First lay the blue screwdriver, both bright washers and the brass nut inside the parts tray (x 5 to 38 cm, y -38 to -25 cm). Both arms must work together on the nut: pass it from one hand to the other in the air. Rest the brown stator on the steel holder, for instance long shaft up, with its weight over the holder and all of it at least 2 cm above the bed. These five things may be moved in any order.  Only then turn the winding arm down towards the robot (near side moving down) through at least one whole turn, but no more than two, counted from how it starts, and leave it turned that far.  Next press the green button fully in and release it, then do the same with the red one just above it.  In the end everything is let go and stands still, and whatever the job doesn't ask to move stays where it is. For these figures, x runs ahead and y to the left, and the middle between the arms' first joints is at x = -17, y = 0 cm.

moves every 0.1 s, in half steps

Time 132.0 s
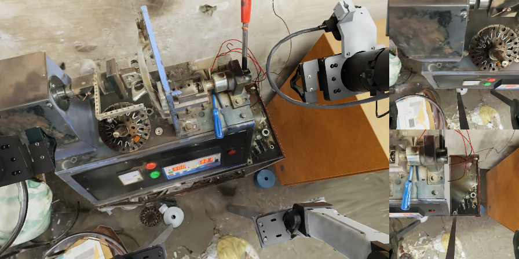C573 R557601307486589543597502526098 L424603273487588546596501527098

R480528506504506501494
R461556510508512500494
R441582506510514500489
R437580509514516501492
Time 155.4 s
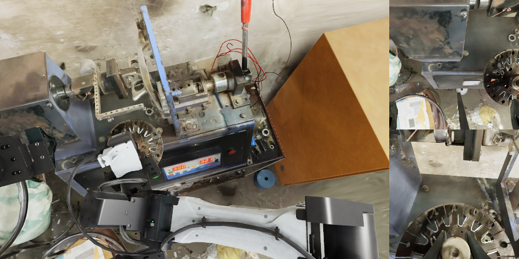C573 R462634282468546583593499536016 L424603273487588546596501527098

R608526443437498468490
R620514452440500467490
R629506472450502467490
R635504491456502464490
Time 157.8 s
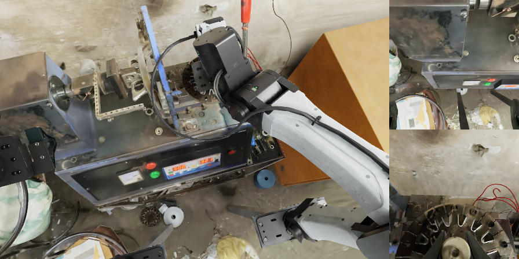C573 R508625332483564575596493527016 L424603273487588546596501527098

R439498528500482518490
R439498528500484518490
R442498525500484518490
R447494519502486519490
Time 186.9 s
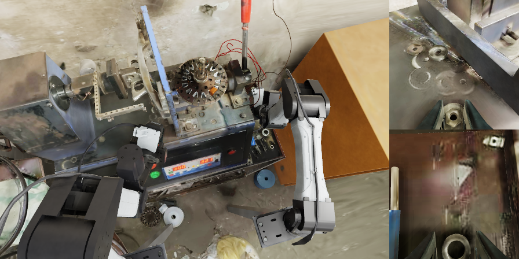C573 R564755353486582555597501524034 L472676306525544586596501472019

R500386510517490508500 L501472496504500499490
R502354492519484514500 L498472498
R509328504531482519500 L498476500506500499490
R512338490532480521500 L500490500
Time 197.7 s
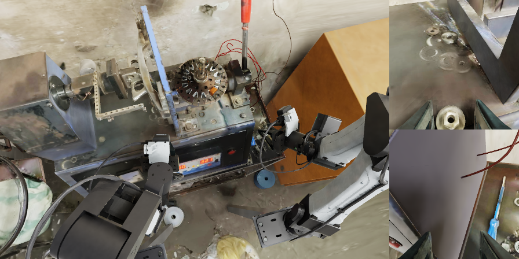C573 R558692309441560554578527556041 L474676298497541591600501502036

L497508493495500503491
L495508495497500504491
L495508495497498504491
L493508494497498504491
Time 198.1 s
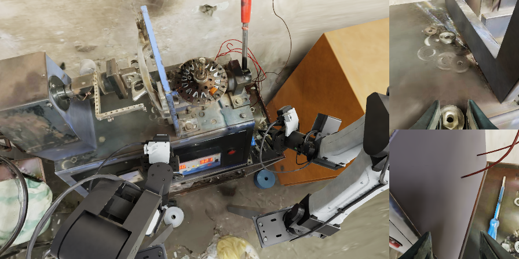C573 R558692309441560554578527556041 L474676298498541591600501501023

L493508494497498504491
L493506494497498504491
L493506494497498504491
L493506494497498504495
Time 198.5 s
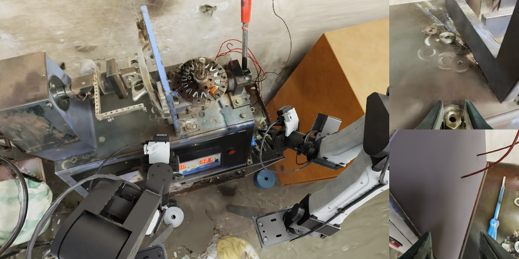C573 R558692309441560554578527556041 L474676298498541591600501501019

L493506494497498504495
L493508494497498504495
L495506497497498504506
L495506497
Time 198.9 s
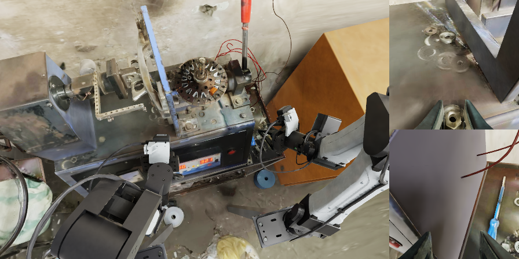C573 R558692309441560554578527556041 L474676298498541591600501501019

L495506497
L493506494
L495506495
L495506497
L495506497
L495506497
R498502498498500502500 L498464502506498501500
R495502495495498503500 L502420509515496497500
R484470478494496507500 L502424509515496497500
R471438463496496509500 L508430518520498494500
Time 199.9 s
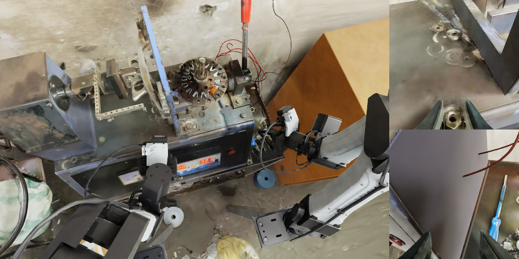C573 R557690308441560553578527556041 L472674295495545589600504503019

R449410449499492514500 L511442525522498492500
R430406436498488520500 L515442528524500491500
R413416429491486523500 L516434532529500488500
R407422425489488524500 L517430534529500488500
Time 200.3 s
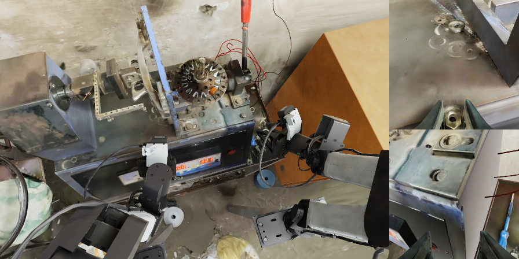C573 R549673302437554555575524562041 L471675294494547588600506503019

R409426428487490524500 L519434508517502479500
R414428433486492526500 L518442481500504471500
R417428440487496524506 L522438466488508452500
R420432442487498524506 L524452454474512439500
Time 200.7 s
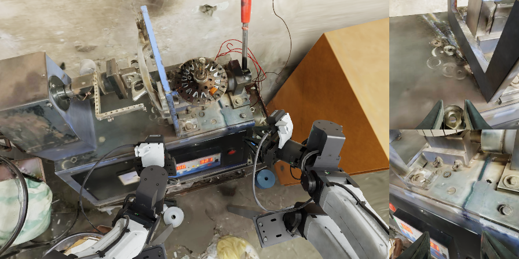C573 R535656294427543553566527570045 L474663293502544590600492501019

R421432449489502522500 L523456450463514425500
R426432456491508523500 L523456450456516415500
R426430462495510523500 L531440451458518409500
R431426469499514524500 L537426451459520405500
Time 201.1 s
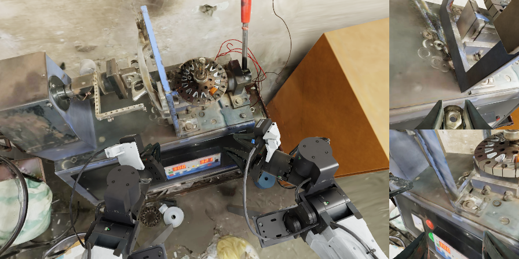C573 R519642284418531548557530577046 L472653287521551583590456504019

R432420475502518527500 L544416446459522404500
R431404479510520531500 L544408444461522402500
R430380481519520537500 L551396449461520402500
R431362486522522543500 L553388452461516402500
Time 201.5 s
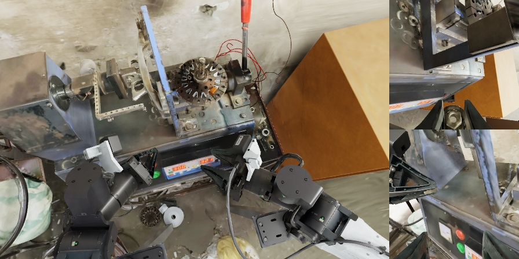C573 R505634272413523544549534580046 L475642280546551573562423514019

R433362490522520543500 L559378461460514406500
R435368490520518543500 L560372466462512408500
R442392504515516534500 L556382475471510424500
R446412513512514529500 L549396482478508438500
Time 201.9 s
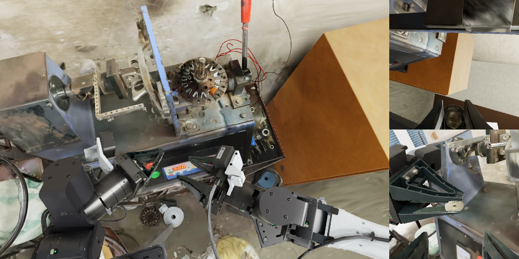C573 R493624267411511545546533583046 L482628276565542564529409529019

R467430520509512524500 L533422489488506459500
R485442515506510522500 L522442494497506475500
R496444507506506520500 L517454497503506484500
R497448505505506517500 L515458499508506489500
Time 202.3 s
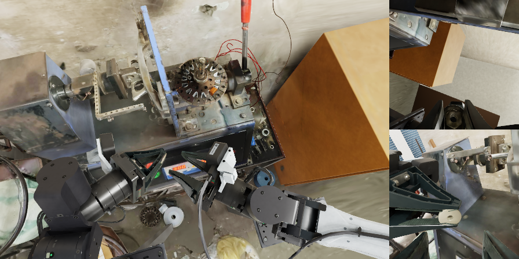C573 R490622269413509548548533581046 L484624275568539562518409537019

R497454505505504515500 L514456501510508492500
R497456504505504513500 L512456501512508492500
R497464504504504511500 L510462502513506495500
R498478502503502507500 L508476502511504498500
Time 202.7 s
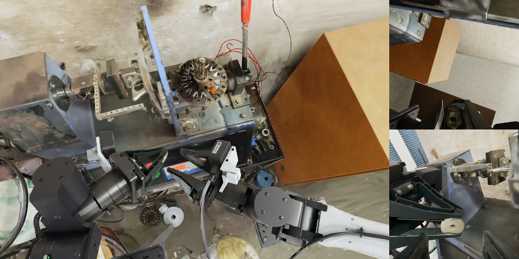C573 R490617270413503549547534581046 L485621275571536561516408535019

R498492502 L504486503506502499500
L501492504
R498506500 L499496504
R498506500 L497500504
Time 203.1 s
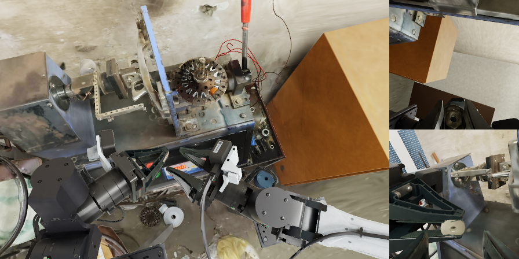C573 R490616270413501550547535581046 L486619275572533561516407532019

R500506500
R500504500
R500504498
R500504498
R500504498
hold
R500504498
hold
R500504500
R500504500
hold
R500506498498500500496
R500508498
R498508498
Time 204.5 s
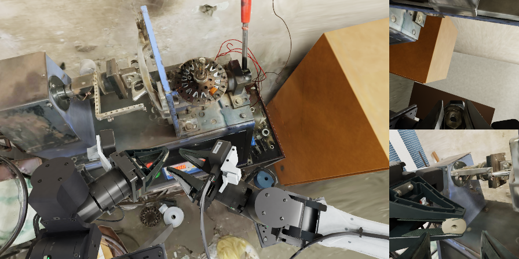C573 R490616270413502549547534581043 L486619275572533561516407532019

R500508500
R500508500
R502508502
R502508502 L509500496500504500500
R502508502 L516500493500508500500
R502506502 L522502490500510500500
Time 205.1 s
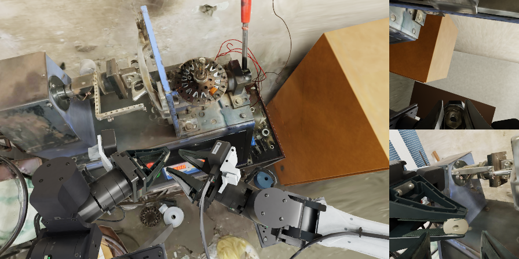C573 R489616270413502549547535581043 L487619275573534560517407532019

R502504502 L527500487500512500500
L528500485500512500500
L525500487500510500500
L516500491500506500500
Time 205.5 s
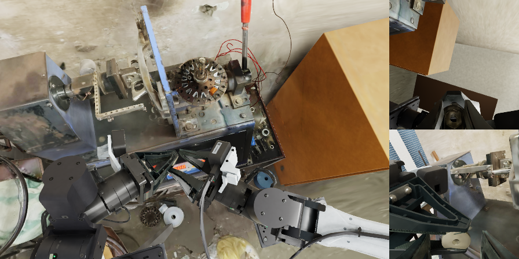C573 R489617270413502549547535581043 L491619273576534555519407531019

L507500495
hold
hold
R500500500500500500460
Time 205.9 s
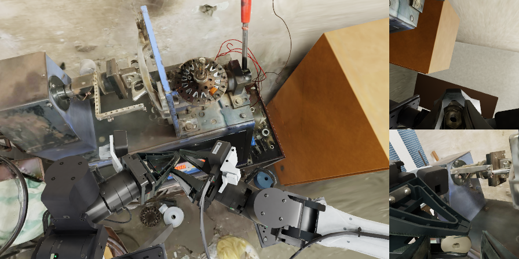C573 R489617270413502549547535581032 L492619272577534555519407531019

R500500500500500500460
R500500500500500500480
R500500500502500500482
R500500500502500500482
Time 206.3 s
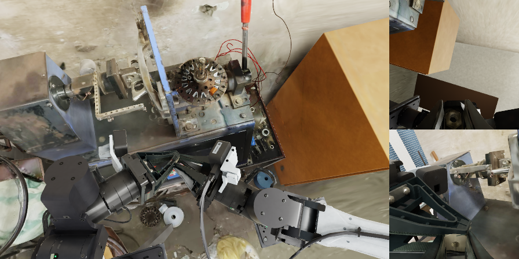C573 R490617270413502550547535581019 L492619273576534555519407530019

R500500500502500500482
hold
hold
hold
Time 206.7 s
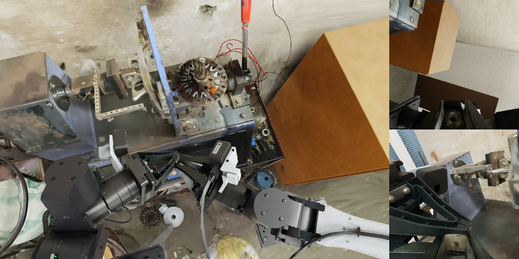C573 R490617270413502550547535581019 L492619273576534555520407530019

hold
L502500498498502498520
L502500498498502500520
L502500498498502500512
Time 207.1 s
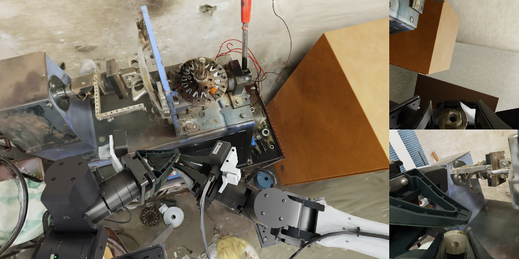C573 R490617270413502550547535581019 L492619272576534555520407530038

hold
hold
hold
R530526492494498491490 L475512513519502514500
R560554486488496481490 L448526526540504531500
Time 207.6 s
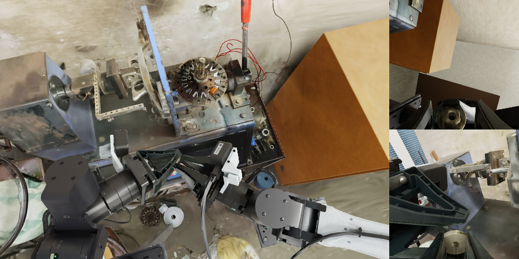C573 R492618269413502550547535581019 L491619273576534555522406527038

R582580497479494471490 L447554540561502550500
R585602512475492464490 L460578545573502560500
R577624524470492459490 L474598544578506567500
R570640517464486456490 L472600553583504571500
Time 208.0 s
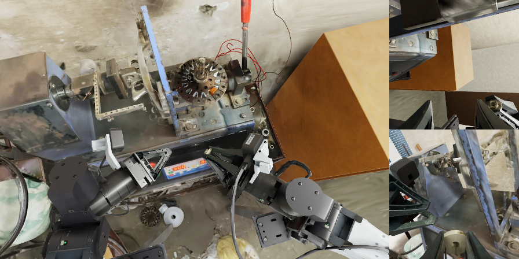C573 R508626276417513555556535575019 L484632278569535563545411500038

R565632510465482460490 L464590566585504573500
R562616505468482467490 L460582573586508575500
R560606504473480472490 L458570581580510574500
R558602508477480475490 L458562583575514573500
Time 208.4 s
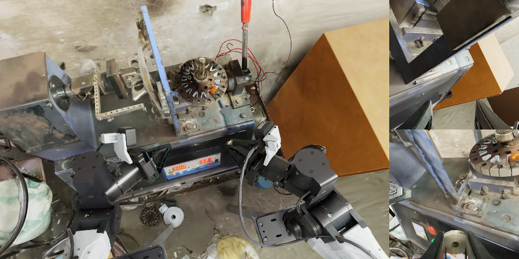C573 R522643285425535556566534567019 L481650287564538567568432473038

R558602514481484475490 L458554585569514572500
R556596516484486478490 L458548585563516568500
R553588519490488481490 L458538591562516566500
R553580530495490483490 L456534591558516563500
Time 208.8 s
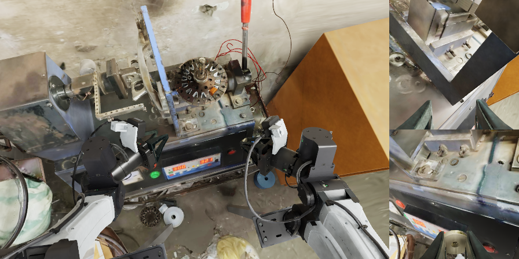C573 R535662290433554551573535559019 L477662299560540569580462453038

R551576537501494484490 L458538583551514558500
R552572544505496485490 L460544575546512555500
R551564551509500486490 L465546570538508545500
R551562560511502486490 L470544567531506539500
